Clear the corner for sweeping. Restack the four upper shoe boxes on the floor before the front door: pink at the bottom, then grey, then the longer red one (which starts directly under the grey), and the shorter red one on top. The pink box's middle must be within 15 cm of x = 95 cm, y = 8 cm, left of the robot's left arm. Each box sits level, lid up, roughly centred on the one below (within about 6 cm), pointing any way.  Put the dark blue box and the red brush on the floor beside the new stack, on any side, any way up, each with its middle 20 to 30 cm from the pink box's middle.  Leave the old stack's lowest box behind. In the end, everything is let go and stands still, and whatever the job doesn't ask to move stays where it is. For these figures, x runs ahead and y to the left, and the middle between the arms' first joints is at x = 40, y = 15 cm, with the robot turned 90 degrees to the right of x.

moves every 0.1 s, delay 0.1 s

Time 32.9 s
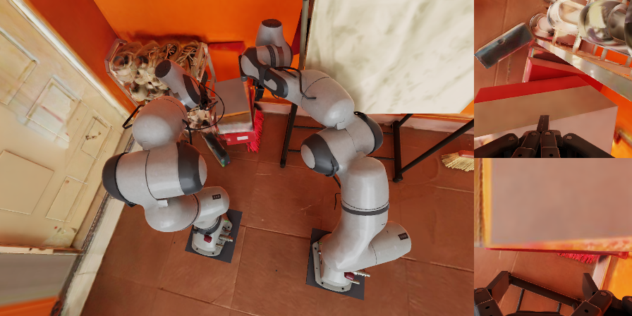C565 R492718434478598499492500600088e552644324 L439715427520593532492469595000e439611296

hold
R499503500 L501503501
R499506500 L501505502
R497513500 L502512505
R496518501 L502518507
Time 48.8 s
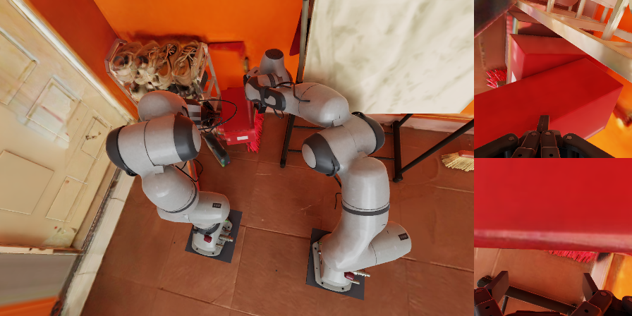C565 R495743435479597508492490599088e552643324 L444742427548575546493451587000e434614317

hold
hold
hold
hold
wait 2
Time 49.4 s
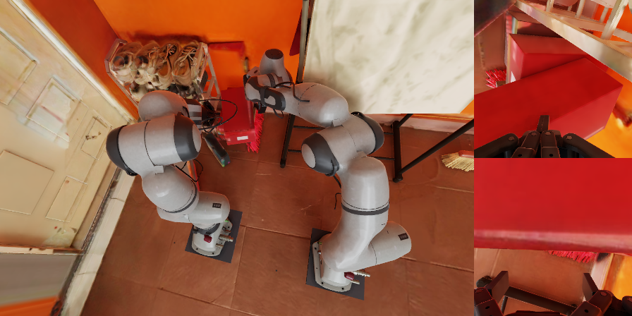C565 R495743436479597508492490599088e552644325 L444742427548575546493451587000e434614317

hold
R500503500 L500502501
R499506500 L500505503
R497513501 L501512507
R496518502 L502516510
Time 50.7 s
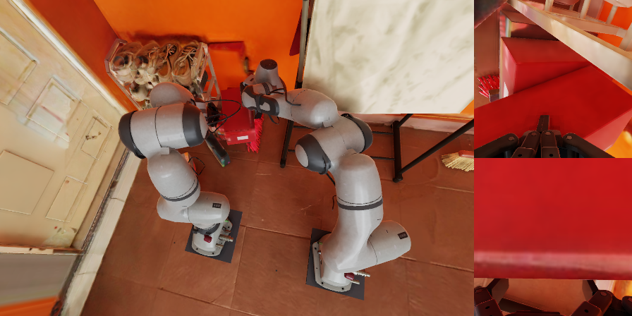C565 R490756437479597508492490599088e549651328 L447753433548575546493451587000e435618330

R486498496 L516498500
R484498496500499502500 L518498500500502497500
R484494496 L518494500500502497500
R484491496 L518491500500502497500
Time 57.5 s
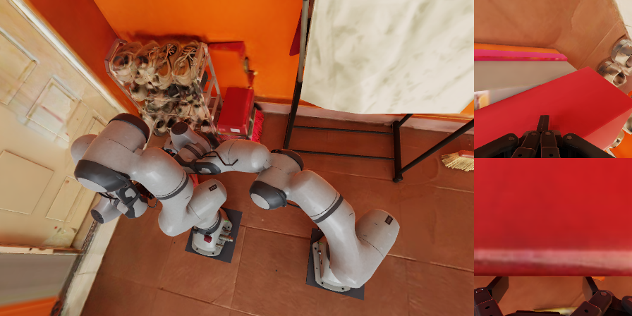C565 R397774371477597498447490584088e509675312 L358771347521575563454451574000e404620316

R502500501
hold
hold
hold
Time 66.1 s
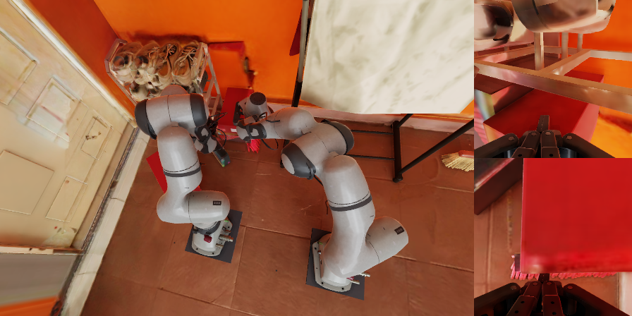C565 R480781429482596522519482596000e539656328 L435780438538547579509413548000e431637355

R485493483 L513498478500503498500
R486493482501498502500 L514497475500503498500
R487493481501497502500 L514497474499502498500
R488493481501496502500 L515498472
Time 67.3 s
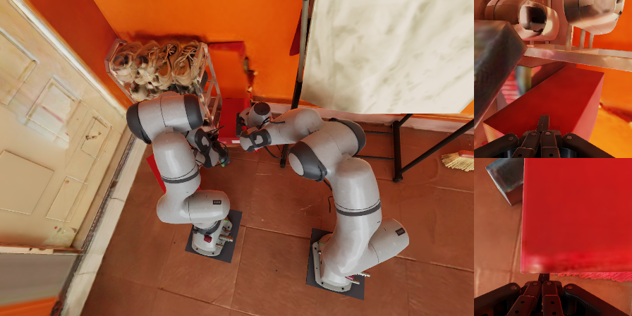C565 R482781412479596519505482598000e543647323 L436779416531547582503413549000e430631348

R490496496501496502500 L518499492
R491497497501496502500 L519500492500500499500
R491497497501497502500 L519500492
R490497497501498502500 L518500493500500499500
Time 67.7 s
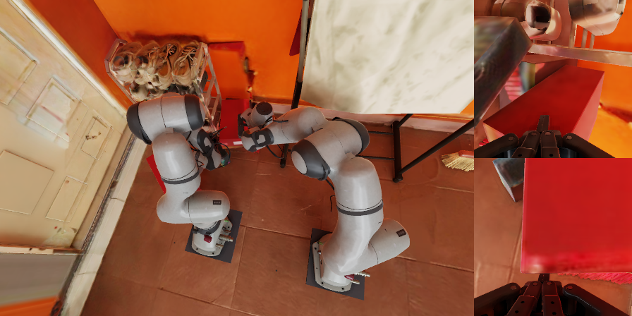C565 R484781411478596518500482598000e545646324 L438779413528547584501413549000e431630348

R489497498 L517500496
R488498498500498502500 L516501497
R488498499 L516501498500503498500
R488499499 L516502498500503498500
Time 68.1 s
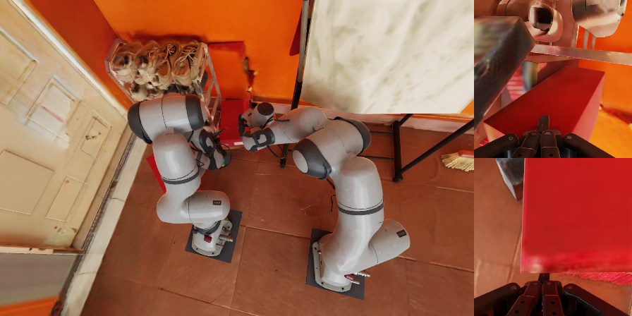C565 R484781411478596517499482598000e546646324 L438780412526548584500413549000e431630348

R487498499 L515501499500503498500
R487498499 L515501499500503499500e498501501
R487498499 L515501499500503499500
R487498499 L515501499500503498500
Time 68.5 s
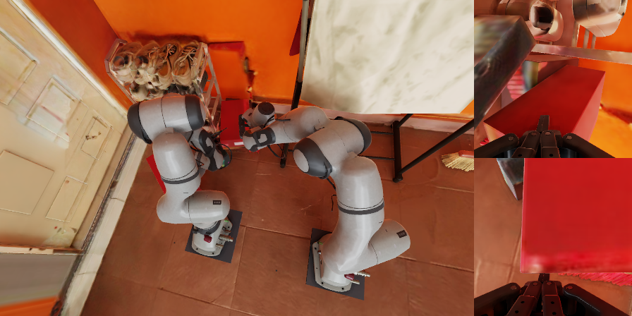C565 R484781411478596517498482598000e546646324 L439780412526547584500413549000e431630348

R487498499 L515501499500503498500
R487498499 L515501499500503498500
R487498499 L515501499500503499500
R487498499 L515500499500503499500
R489498499 L513501499500503499500
R490498499501500501500 L511501499
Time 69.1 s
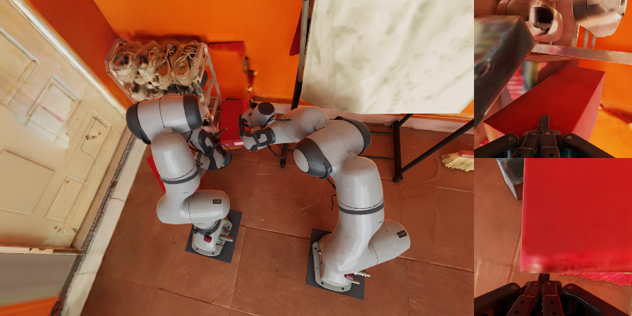C565 R484781411478596517498482598000e546646324 L439780412526547584500413549000e430630348

R496499500 L506501499500501499500
R501499501500501500500 L501501499
R506499505500501500514 L497500503499501499500
R510498509500500499507 L493500507498502499500
R509497517500500499522 L493499516497504498500
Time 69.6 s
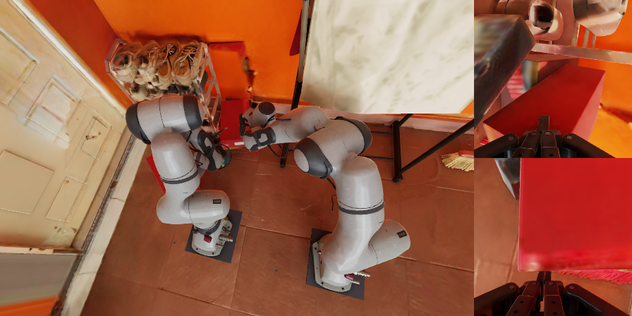C565 R486781412478596518499482598007e546646325 L438780412527547584500413549000e429630348

R503496522500500499513 L497498521497506496500
R499497527500500500534 L500497525496507495500
R500498527500500499525 L500499525496507495500
R501499527500500499536 L500499524496507496500
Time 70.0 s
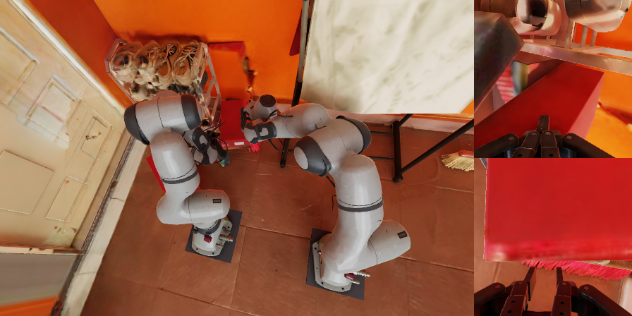C565 R487779422478596518499482598032e547649327 L437778421537549579499415553000e428631348

R499498523500500499527 L499500520497506496500
R498499517500500500519 L500500514497505497500
R500500514500500499527 L500500511498504498500
R500500512500500499518 L500501510498503498500
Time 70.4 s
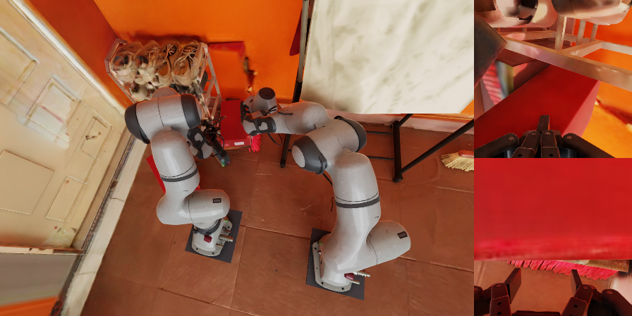C565 R487779430479596518499481598064e547655330 L437777429545550574499417556000e427632350

R500500511500500499517 L500500510498502498500
R500500509500500500509 L499501508498502498500
R500500508 L500500507498502499500
R500500506 L500501504
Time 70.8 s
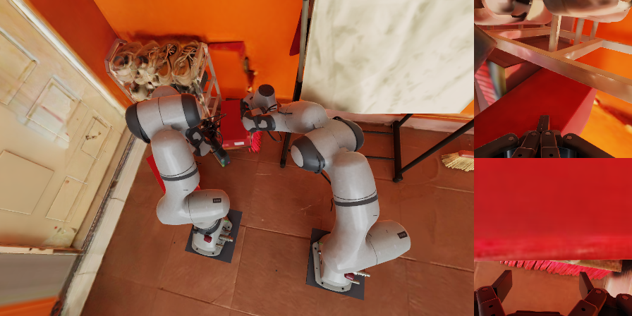C565 R487779434479596518499481598082e546657331 L437777432549550572499418558000e427633351

R499500505500500499507 L500502504499502499500
R499500506500500499507 L501502505
R500500506500500499505 L500501506499502499500
R501501504 L499501503
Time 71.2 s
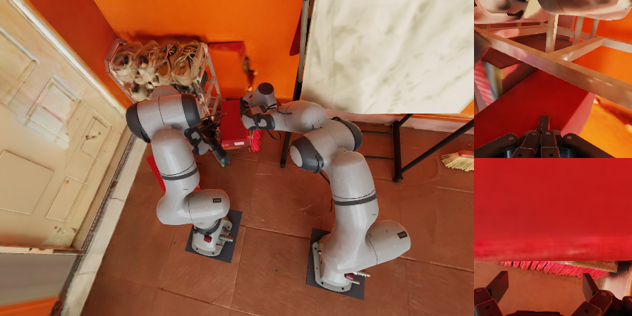C565 R487779436479596518499481598088e546659332 L437777434551550570500419558000e427634352

hold
hold
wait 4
R499502500 L500502503
R498505501 L501503505
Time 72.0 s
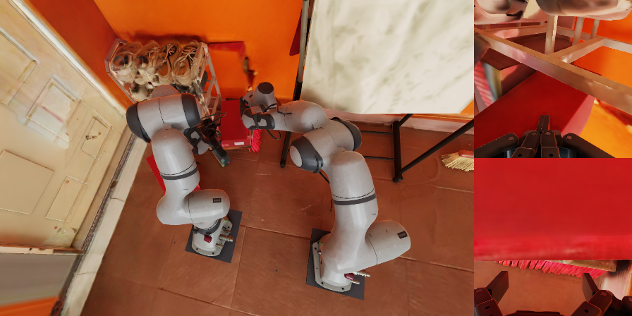C565 R487779437480596518499481598088e546660332 L437777435552550569500419559000e426635352

R496508501 L503505507
R495508502 L506505507
R492505501 L508503505
R490502500 L509501503500500499500
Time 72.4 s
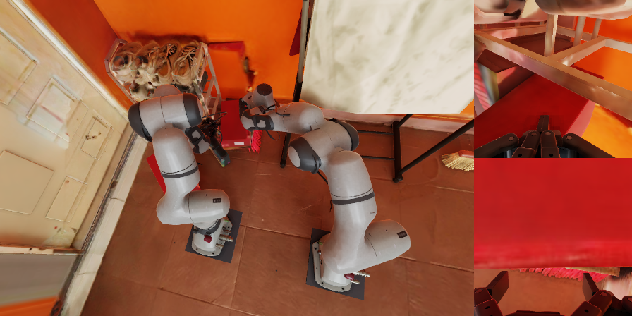C565 R485782437480596518499482598088e545662333 L438779437552550569500419559000e427636354

R490500499500500501500 L511500501500501499500
R489499499 L514500500500502499500
R487498498501499502500 L516500500501503498500
R485498498 L518500499501503498500
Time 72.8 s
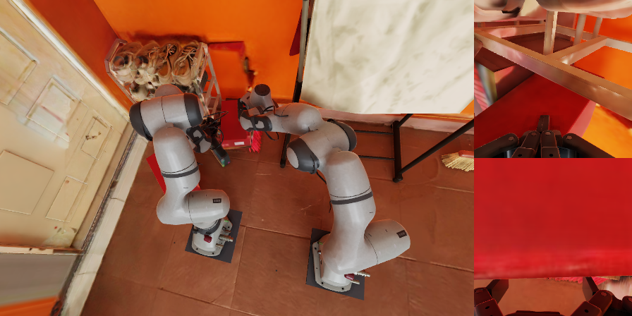C565 R484782437480596518499482598088e544663333 L439779438552550569500419559000e427636354

R485495498 L518496499501503498500
R485491497 L518493499500503498500
R485485497 L518486499500503498500
R485480497 L518481499500503498500
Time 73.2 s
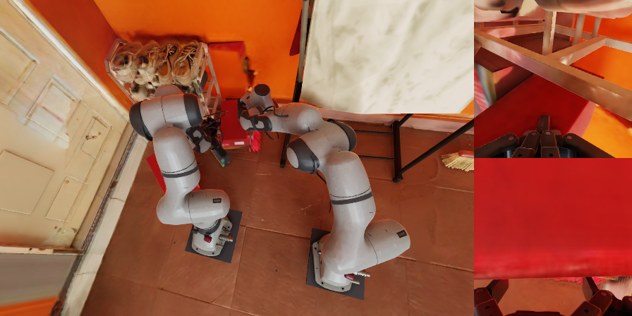C565 R484781438480596519499481598088e544663333 L439778438552550569499419559000e427636354

R485482496 L518482498500503498500
R485487496 L518487497500503498500
R485493496 L518493498500503498500
R485495497500500503500 L518495498501503498500
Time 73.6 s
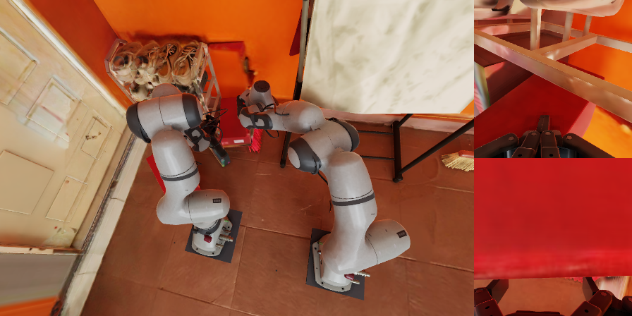C565 R484776438481596518499481598088e544660332 L439773438552550569499419559000e428633351

R485496497500500503500 L518496498501503498500
R484496497500499503500 L518496498501503498500
R484495497501499503500 L518497498500502498500
R484495497501499503500 L518497498500502498500
R484495497500499503500 L518496498500503498500
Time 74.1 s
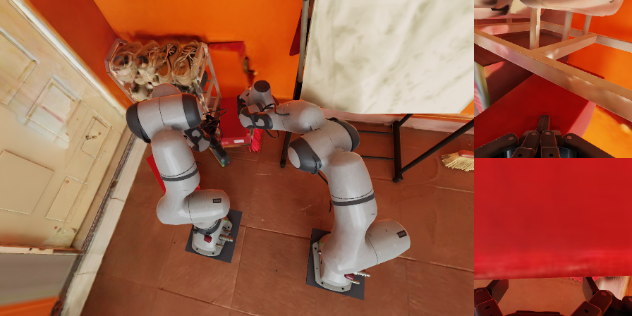C565 R484776438480596518499481598088e544660332 L439773438552550569499419559000e428633351

R484495497 L518496498501503498500
R484495497 L518496499501503498500
R484496497501500503500 L518496499501503498500
R484496497501500503500 L518496499501503498500
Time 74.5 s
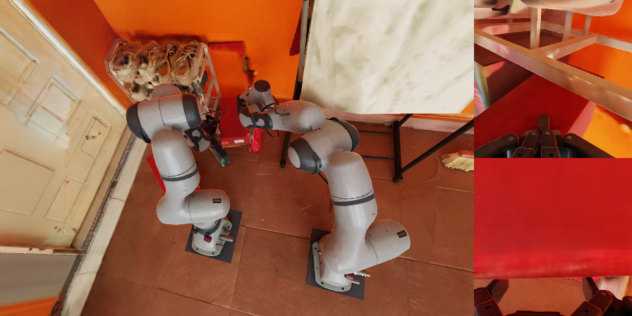C565 R484776438480596518499481598088e545660332 L439773438552550569500419559000e428633350

R484492495 L519492496501503498500
R485488492 L520489493501503498500
R486480483 L521481484500503498500
R486476476 L521477477500503498500
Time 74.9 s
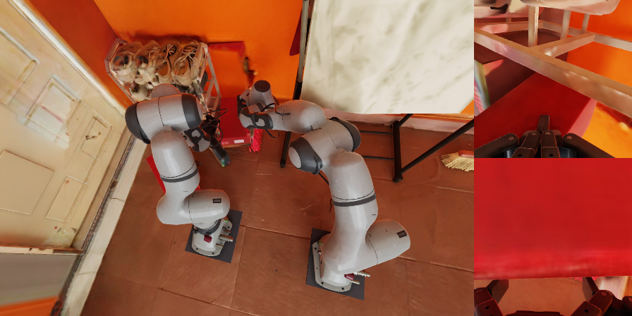C565 R484774436480596518499481598088e545657330 L440771437552550569500419559000e428631348

R484471466500499503500 L518472466500503498500
R481469460500499503500 L516470460501503498500
R475470457501499503500 L509470456501503498500
R470471457501499503500 L504470457501502498500
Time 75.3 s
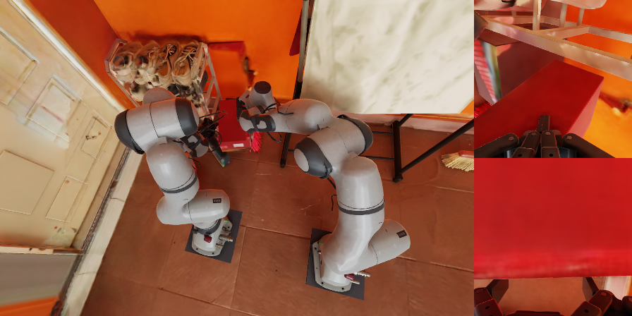C565 R484764424480596518498482598088e547645323 L439762424551550570499419559000e428622336

R466475464501498503500 L500475462500502497500
R467478470501498503500 L501478468500503497500
R469482476501498503500 L503481475501503497500
R467482475501498503500 L501483475501502497500
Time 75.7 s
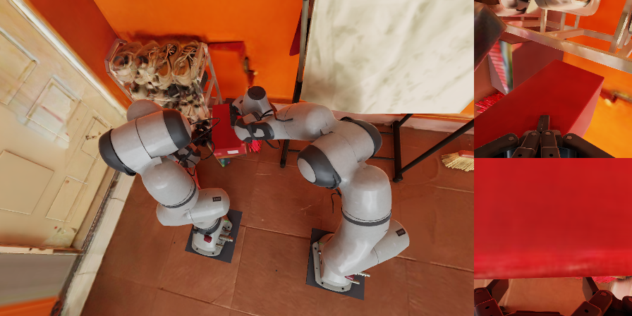C565 R477756411480596518496481598088e546635314 L432753411550550571498419559000e427615319

R465482475500498503500 L498482473501502497500
R465482476 L498482475500503498500
R464482477501498502500 L497483476500502498500
R463483478501497502500 L496485476500502497500
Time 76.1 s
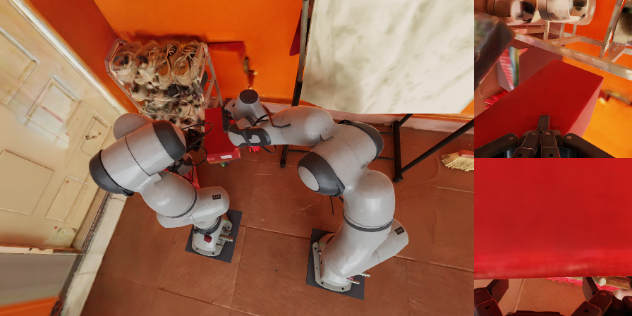C565 R469750403479596517495481598088e545631309 L424747401548550572497419559000e426612307

R463484478501497502500 L496486476501502497500
R462484478500498503500 L495485477501502497500
R461484479500498503500 L495485478501501497500
R461484480500497502500 L495486479501502497500
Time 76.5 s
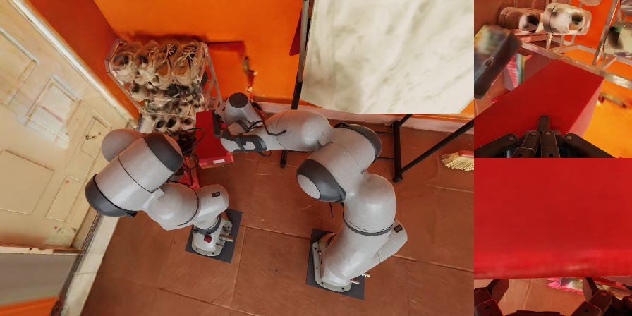C565 R459746395478596517492481598088e543630305 L414743393546550573495419559000e427611296

R460484480501497502500 L494487479501502497500
R460485480501497503500 L494487480501501497500
R460486480501497503500 L494488480
R460487481500497503500 L494488481501501497500
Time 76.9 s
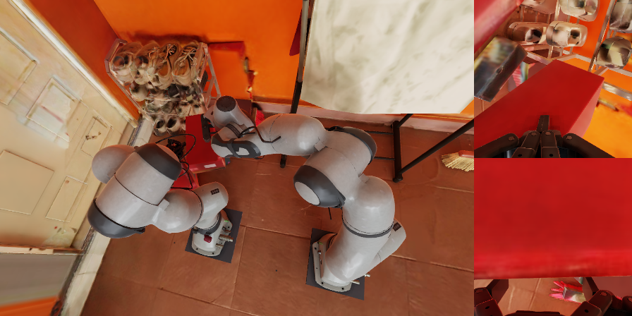C565 R448741388478596516488481597088e540629303 L404738384543550575493419558000e429611287

R458487481500497503500 L492490481501501497500
R458489482500497503500 L492491483
R458491482500497502500 L493493483501501497500
R457492482500496503500 L491495483501500497500
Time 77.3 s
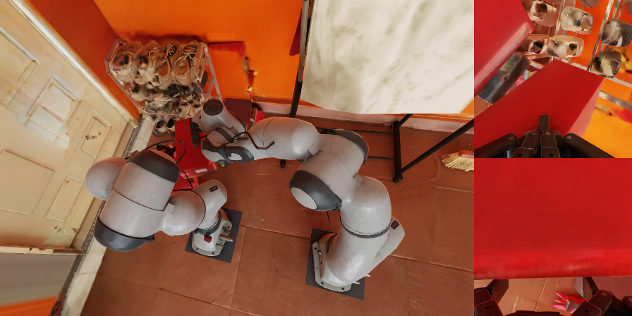C565 R438738382477596515484481597088e537630302 L393735376540550577491419558000e431612283

R457493482500496503500 L491496483501500497500
R457494482500496503500 L491497484501501497500
R456494482500496503500 L490498486501501497500
R456495482500497504500 L489499486501501497500
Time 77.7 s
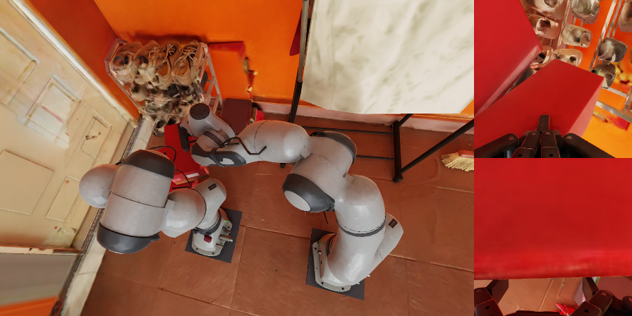C565 R426737377477596514479481596088e532633302 L382734369536550578488419558000e430612283

R456496482500496503500 L490499486502501497500
R455496482500496503500 L489499486502500497500
R456496482500496503500 L489499486502500497500
R456498482500496504500 L489500487502500497500
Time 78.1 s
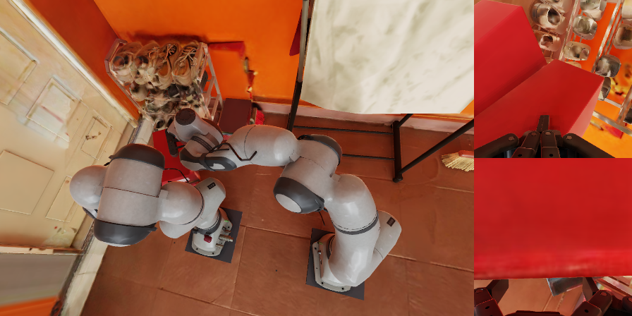C565 R414737371476596513474481595088e526639303 L370734361532550580484419557000e425612287

R455499482500496503500 L489502488502500497500
R462499485499497503500 L495503492502501498500
R467501487499497503500 L499505496502501498500
R471503489500497504500 L503508498502501497500
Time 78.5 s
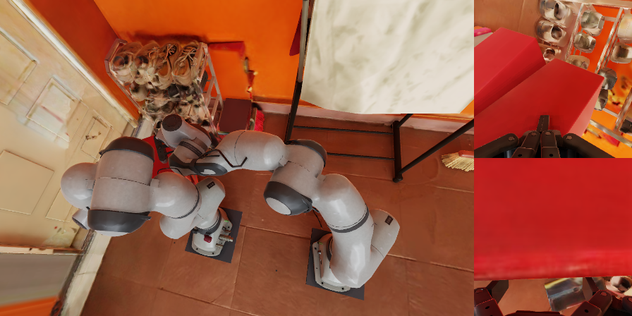C565 R403739367476596512470481593088e519645303 L360735354529551581482419556000e419612292

R474502488500498504500 L506507499502502497500
R480503490500499504500 L511507502502503497500
R485503493500500504500 L515507506502503497500
R487505494499500503500 L513509504502502498500
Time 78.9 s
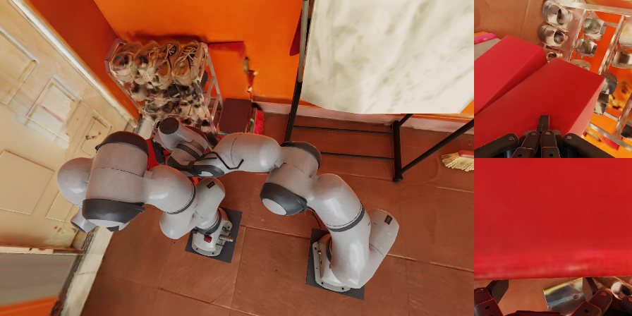C565 R399742366476596511468481593088e517648304 L356738352528550582481420556000e415613297

R489503496 L510506504
R493498498 L507500503502502499500
R496498499500500502500 L505499501
R498498499 L503499500500500500500
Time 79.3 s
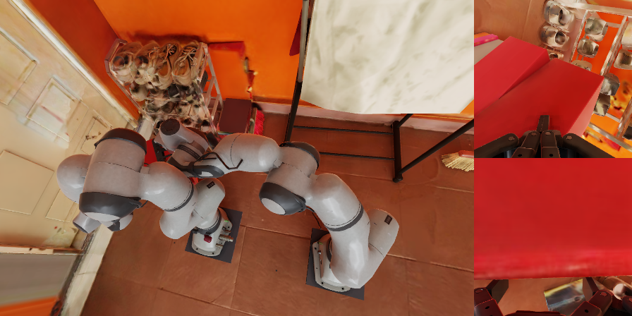C565 R399744366475596511468481593088e517649304 L356741352528550582481419556000e412614299

R500498500 L500498499
R503498501 L498498498
R504499501 L496498498
R504500500 L496499499
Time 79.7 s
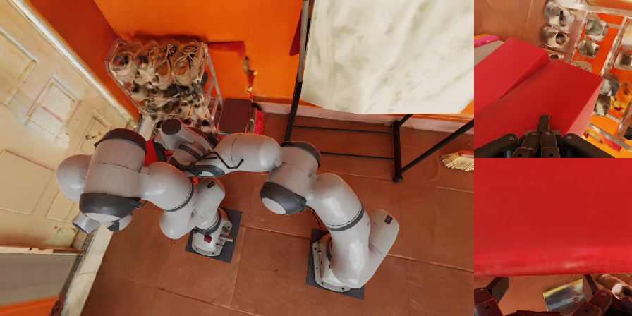C565 R399744367475596511469481593088e517648304 L355740352528550582481419556000e412614299

R502499499499500500500 L498500499
R502499499
R502499499
hold
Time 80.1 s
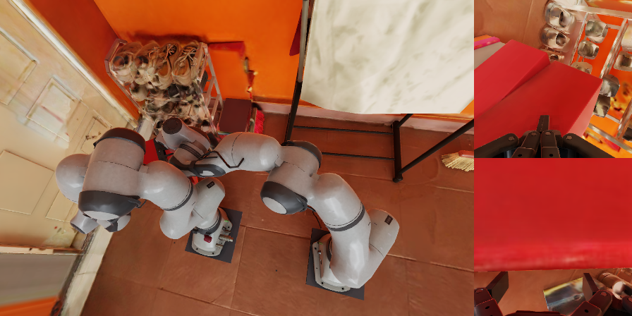C565 R400744367475596511469481593088e518648304 L354740351528551582481420556000e411614300

hold
hold
hold
hold
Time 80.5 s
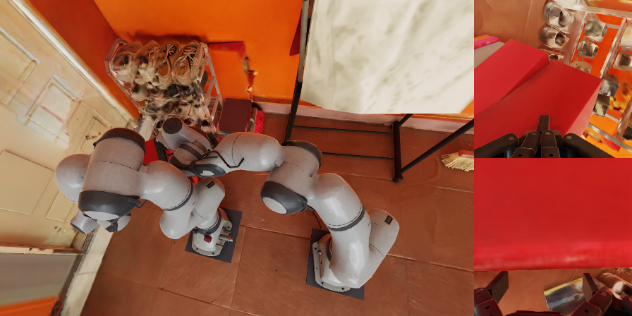C565 R400744367475596511469481593088e518648304 L354740351528550582481419556000e411614300

hold
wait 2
R504499502500501500500 L498495503500501501500
R509499503500503500500 L497490505499501502500
R522498506499508500500 L496478512496504505500
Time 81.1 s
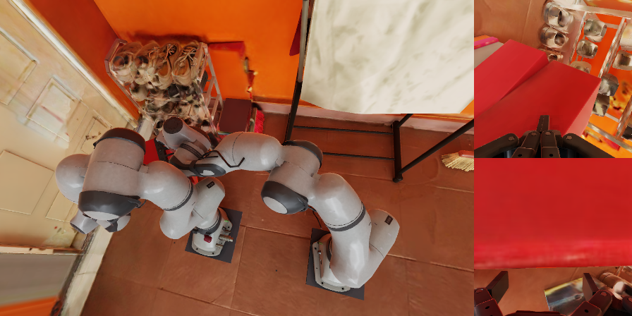C565 R401743367475596511470482594088e519647304 L354739352528550582482419556000e412614299

R531498508499511500500 L496471516494505506500
R523498506499507500500 L497479513496504504500
R522498503499507500500 L501485513495504504514
R526498502498509500500 L505484517493506505505
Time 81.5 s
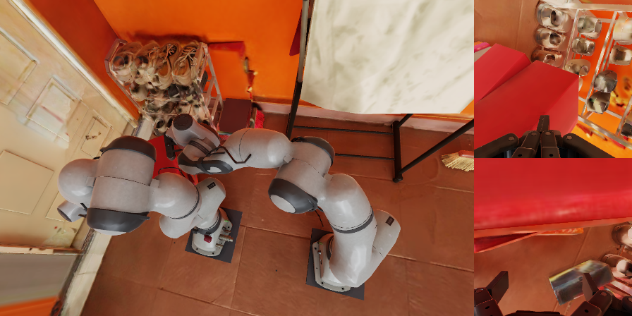C565 R411742370476596512481483597088e524640303 L353730357529556577491421561002e421612291

R537496506499511500500 L505472526492507506500
R537495504499512500500 L509476524493507506505
R534497500499512500500 L513485522492507506512
R534497499498511500500 L515485526492507506508
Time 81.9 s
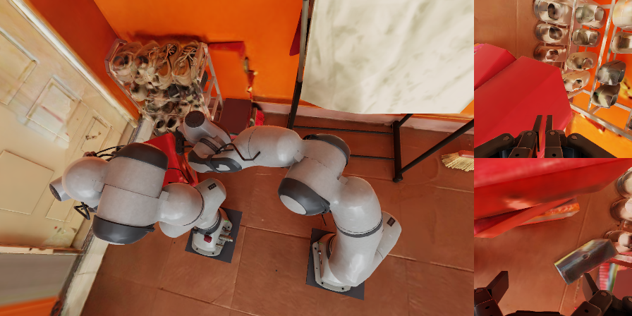C565 R425741372478597513497486599088e530633300 L356722366532566568504427569012e427612287

R536495500498511501500 L518485526492507506511
R536494499498512501500 L520490525492507505510
R535495496499512501500 L522493526492506505510
R534495495499511500500 L523494526493506506514
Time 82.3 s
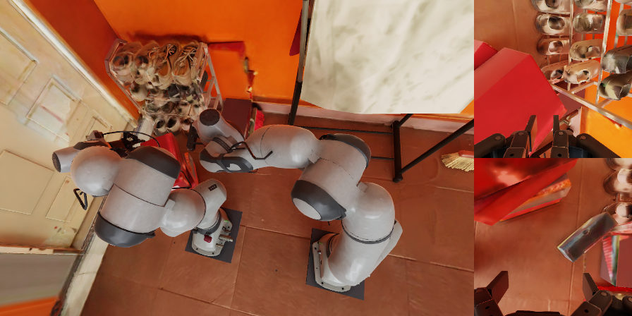C565 R440739371480597514514489598088e538626296 L364717377534575556518436575025e431611285

R533494495498511500500 L524496524494507506510
R532494495498512500500 L526498524494507506507
R520496496499507500500 L515499515496503503500
R520496495499506500500 L515500515497503504510
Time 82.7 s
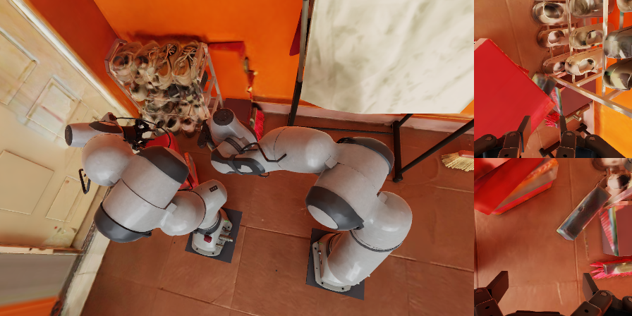C565 R453737370482597515530491595088e544621290 L374716387534582546529444578037e433611286

R524495495499509500500 L519503515497505505510
R534492494499511500500 L529505524496506506507
R521494495499507500500 L517503516497503504500
R518496494499507500500 L514505512498503504509
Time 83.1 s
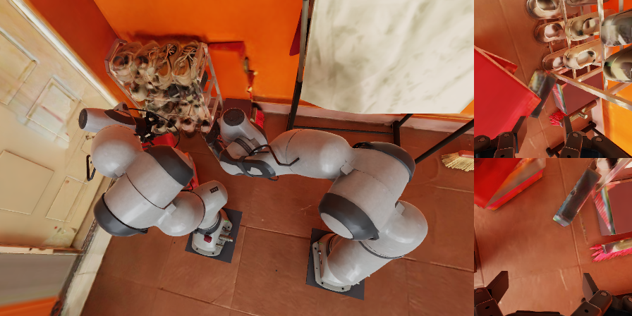C565 R464734367484598515541493591088e550617284 L383717394532586540538450578047e434611288

R523495494498510500500 L519507515497505505509
R533491491499511500500 L530510523497506507505
R520492493499506500500 L516507515498502505500
R518495493499506500500 L512509510499502504508
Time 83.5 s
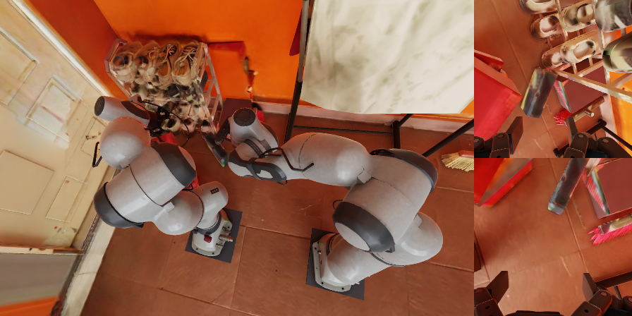C565 R474732365486598515552494585088e556614279 L392721401529589534547456577056e435611291

R523495493498510500500 L518512512498504505509
R534490491498512499500 L529517520497505507507
R534487488498511499500 L526520519498504507508
R531489489499511499500 L521521514499504507508
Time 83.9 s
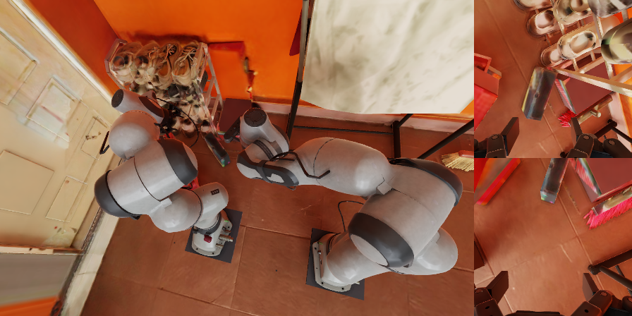C565 R484729361488598514564496577088e562612272 L401726406524592530554462575064e435611295

R531490490499511500500 L521522513499505507508
R532489489499511500500 L522525514499504507508
R531488489498511500500 L519526512499504507508
R531488489498511499500 L518528510499504507506
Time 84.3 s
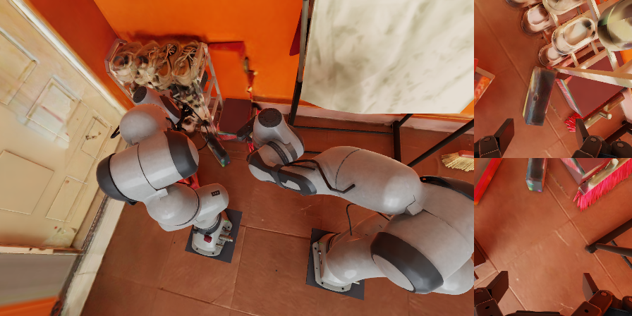C565 R497725357491599514575498566088e570611262 L410736411518595526563468571078e434611302

R518493493499506499500 L512516507500502505500
R519492494499506499500 L510517507500502505507
R524491492499509500500 L510522504500503505507
R533486489499511500500 L517533507499503506505
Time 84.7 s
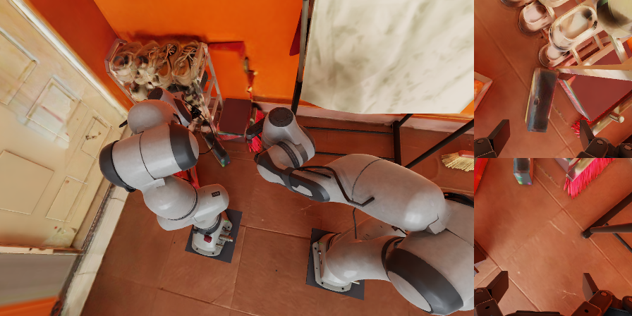C565 R507721354493599513583499556088e575611255 L415745413513596524568474568085e433612309

R520490491500506500500 L511521507500502505500
R517492492499506499500 L507519505500502505500
R522491493498508499500 L508522503500503505500
R531486491499509499500 L513533503499503506500
